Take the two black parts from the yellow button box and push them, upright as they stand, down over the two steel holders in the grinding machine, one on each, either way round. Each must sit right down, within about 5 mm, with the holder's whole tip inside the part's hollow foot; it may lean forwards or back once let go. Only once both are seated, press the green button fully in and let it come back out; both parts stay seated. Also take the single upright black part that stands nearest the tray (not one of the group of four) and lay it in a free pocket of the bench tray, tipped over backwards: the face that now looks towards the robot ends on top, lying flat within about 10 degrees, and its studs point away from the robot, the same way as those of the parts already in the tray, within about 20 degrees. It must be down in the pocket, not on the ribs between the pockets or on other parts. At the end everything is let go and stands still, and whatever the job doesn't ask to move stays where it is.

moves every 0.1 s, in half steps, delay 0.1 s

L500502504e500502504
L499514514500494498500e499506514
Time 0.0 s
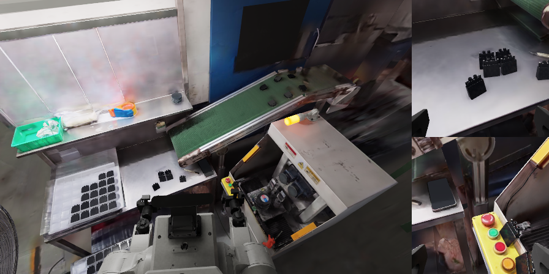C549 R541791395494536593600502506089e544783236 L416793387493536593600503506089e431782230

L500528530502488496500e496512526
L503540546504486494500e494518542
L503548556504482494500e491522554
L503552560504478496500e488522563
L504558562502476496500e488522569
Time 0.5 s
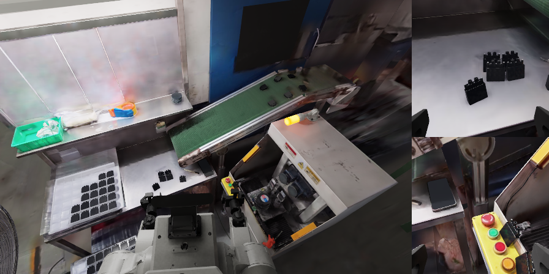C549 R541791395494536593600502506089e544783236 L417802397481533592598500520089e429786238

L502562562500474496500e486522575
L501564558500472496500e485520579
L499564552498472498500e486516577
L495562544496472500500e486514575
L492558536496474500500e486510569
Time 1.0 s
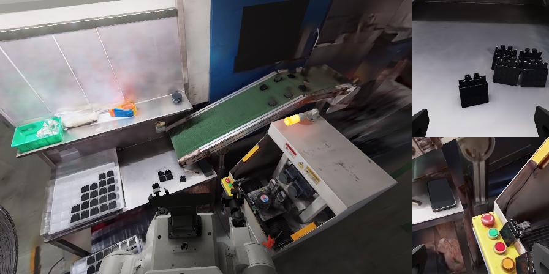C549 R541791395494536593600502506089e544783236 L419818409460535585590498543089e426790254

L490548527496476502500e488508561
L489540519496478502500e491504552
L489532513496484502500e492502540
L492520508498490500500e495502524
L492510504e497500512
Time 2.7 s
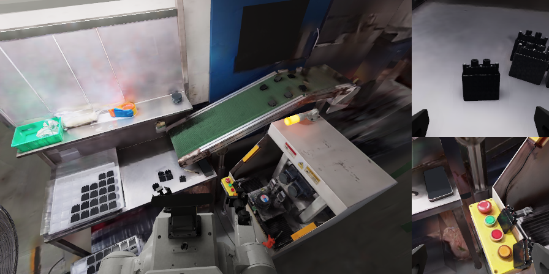C549 R548798396488547587599514506089e546784240 L417827413447537576582501557089e423791267

R537526512485500511500
R541536510481498517500
R539530510485500511500e539506526
R543528513485500511500e550504529
R541534510481496517500
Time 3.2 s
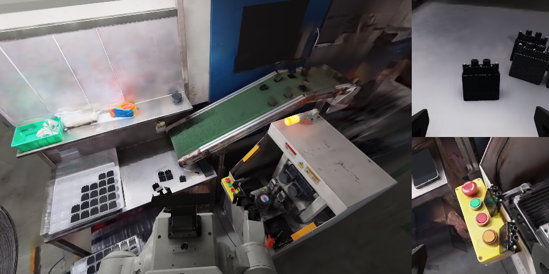C549 R557805397480557580596527505089e552786247 L417827413447537576582501557089e423791267

R541530510483498511500
R537524514490500505492
R519524511491498510492
R523530509489498509500e549496519
R526524507492500506500e555492513
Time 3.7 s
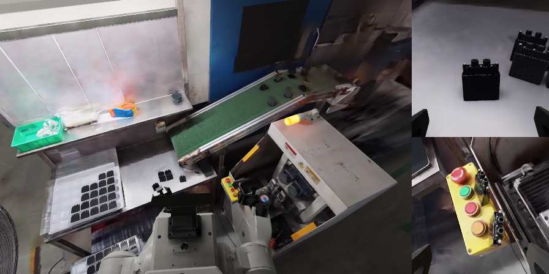C549 R565814399473563573593537502081e560787253 L417827413447537576582501557089e423791267

R524510505
R514510505498500500465
R502514506498500502465
R502516506498500502479e538490502
R502514506e548486501
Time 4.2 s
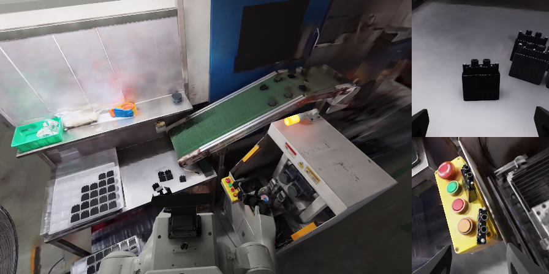C549 R568817401473565571592538500044e567785255 L417827413447537576582501557089e423791267

R510512505
R518516501
R506516498
R500510498e528490498
R498504500e526490498
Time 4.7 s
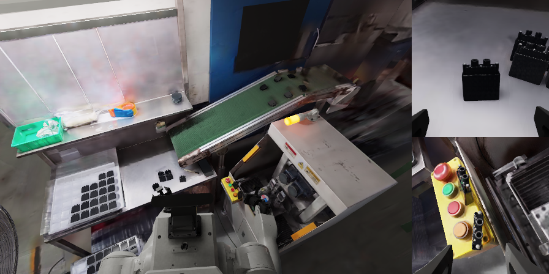C549 R569819402473565571592538500045e573784255 L417827413447537576582501557089e423791267

R504502496
R510502499
R502504498
hold
hold
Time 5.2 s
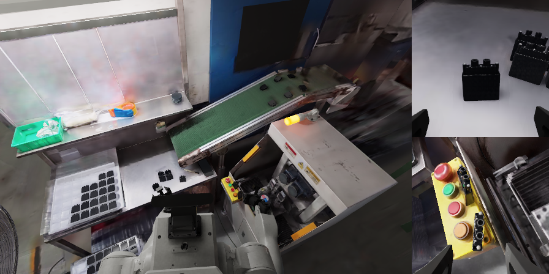C549 R569819402473565571593537501045e574783255 L417827413447537576582501557089e424791268

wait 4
R489524509500506500500 L485514519500500500488
R479542517500512500500 L476526537500500500488
R471542514498510502500 L476522537500500500494e532504530
R471524518502504504495e497504514 L480512531502500502495e543504523
R485516523504502500495e517498517 L493516522500498498495
R501518520 L511526519
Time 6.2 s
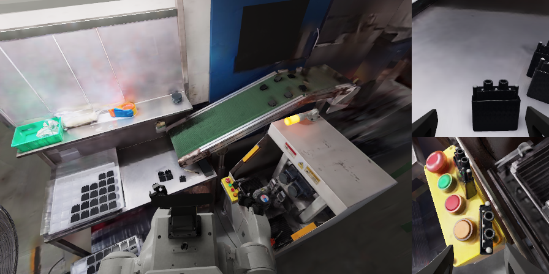C549 R563829404476566572592539495040e570785257 L411832420445536575581501558071e427792273

R505512518500502498500 L495514516
R495508516 L491506518e523500513
R491506514e513498513 L489506515e525500511
R493508514e517496511 L495510510
R493508512 L511510511
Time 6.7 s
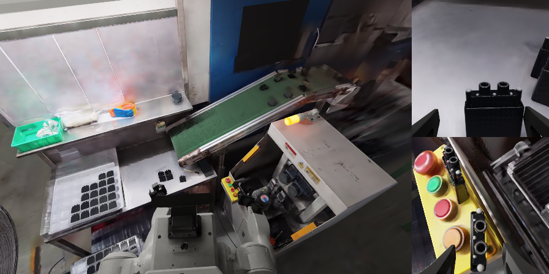C549 R561834406477566571592539494040e571785259 L408835423445537575581501559071e430792277

R503504514 L501508512
R499502514 L495506510
R499498512502500498460 L496502506500500500465
R498496508502500498460e512498505 L500500502500502500465e510500501
R500494506502500500476e512496503 L502500500500502500479e510500499
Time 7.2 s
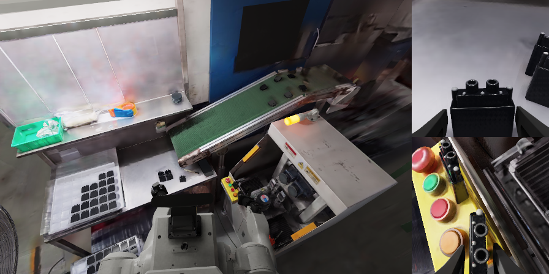C549 R562835407478566572592538493016e573785260 L408836425446537576582501558049e431792278

R502494504502500500485 L502502498500500500489
R500496504502500500485 L508502498500500500489
R500496504500500500485 L502502498500500500489
R500496502
R500496504
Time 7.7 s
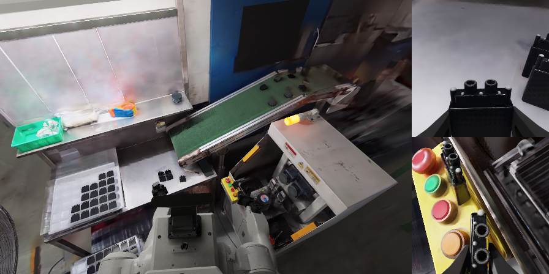C549 R562835407478566572592538494016e574785261 L408836426446537576582500557049e432792279

hold
hold
hold
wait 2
R500470500 L496472498492502498490
R502442498500498498490 L490442495486504493490
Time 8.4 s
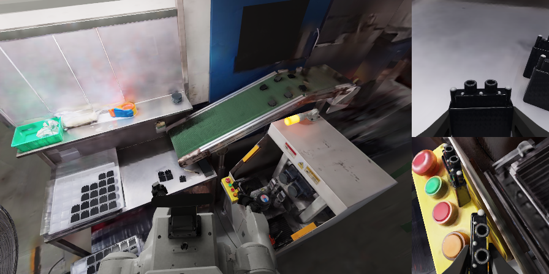C549 R562834407478567571592538493016e575784261 L408836425447540575582502557049e431792278

R516414499504492492490 L478412493483504489490
R528412496505486486490 L467404488479504489490
R547424489503482476490e611450494 L447414479477506487490
R557428489504478470490e634432498 L439428474475506487490
R557434487504476470490e636424500 L434456468477506489490e480500503
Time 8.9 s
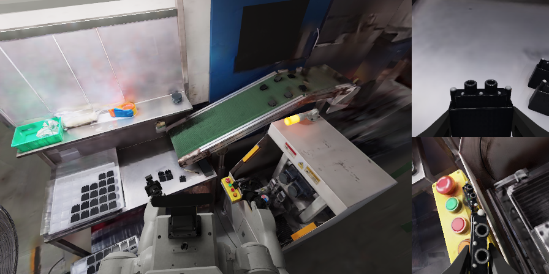C549 R568814408479566572596527503016e587778261 L399816421457561566585503553048e428792276

R557434487504474470490e630418502 L438474468479506489490e476498503
R551436487504476472490e620416503 L448484471481506489490
R549438489504476472490e614412505 L447484473481506489490
R549438489504478474490e608408506 L437480472480504491490
R547442491504478474490e598408506 L435482472481504489490e336470491
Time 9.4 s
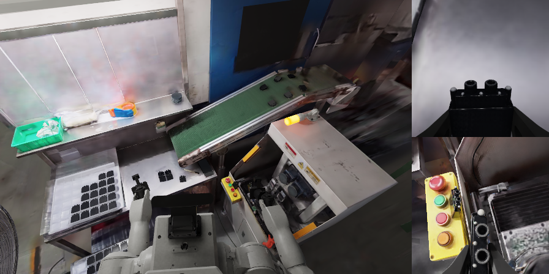C549 R578802406480568570598509519016e610763262 L385814412466577554587503550048e418790277

R547448491503480476490e590406505 L428478470478508491490e290448488
R547454491501482478490e580408505 L406474459473508490490e270428487
R545460491501484480490 L393474452469508488490e262410488
R548474493501488486490 L385474443467510486490e259392482
R554486493501490490490 L379474437463512486490e245364479
